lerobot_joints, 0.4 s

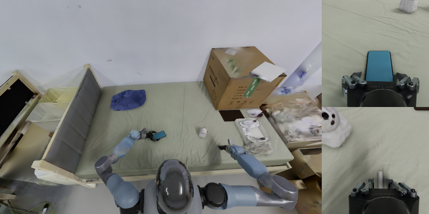R joints -152 3 90 96 91 -25 5, 429 -547 13, 51 -2 -86, -2 -100 1, 30. L joints 6 -49 42 -72 -40 17 39, 585 59 5, 26 -70 -66, -94 -35 0, 90. Camera -61 39 1261, 64 -2 -77, -6 -100 -2
{"right_j1.pos": -152.4, "right_j2.pos": 3.0, "right_j3.pos": 89.6, "right_j4.pos": 95.7, "right_j5.pos": 91.2, "right_j6.pos": -25.0, "right_j7.pos": 5.1, "right_grip.pos": 29, "left_j1.pos": 5.8, "left_j2.pos": -48.9, "left_j3.pos": 42.2, "left_j4.pos": -72.1, "left_j5.pos": -39.9, "left_j6.pos": 16.9, "left_j7.pos": 38.8, "left_grip.pos": 87}

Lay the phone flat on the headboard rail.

{"right_j1.pos": -152.7, "right_j2.pos": 2.7, "right_j3.pos": 89.1, "right_j4.pos": 95.3, "right_j5.pos": 91.3, "right_j6.pos": -24.4, "right_j7.pos": 4.9, "right_grip.pos": 27, "left_j1.pos": 5.9, "left_j2.pos": -49.1, "left_j3.pos": 42.2, "left_j4.pos": -72.0, "left_j5.pos": -39.9, "left_j6.pos": 17.1, "left_j7.pos": 38.8, "left_grip.pos": 87}
